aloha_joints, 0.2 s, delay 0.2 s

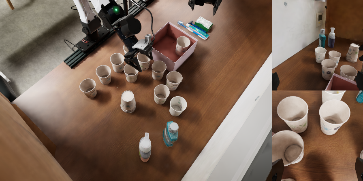R joints 0 74 39 -9 -1 -6, 363 -252 146, 71 0 -70, 7 -100 7, 81. L joints -5 100 51 45 57 1, 423 67 261, 47 -88 -3, -88 -47 4, 91. Camera 665 -661 871, -30 35 -89, 76 65 0
[-0.092, 1.738, 0.893, 0.786, 0.991, 0.017, 0.96, -0.007, 1.293, 0.689, -0.151, -0.012, -0.105, 0.85]

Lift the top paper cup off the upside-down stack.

[-0.249, 1.822, 0.970, 0.817, 0.950, 0.015, 0.96, -0.245, 1.231, 0.616, -0.053, -0.111, -0.148, 0.84]
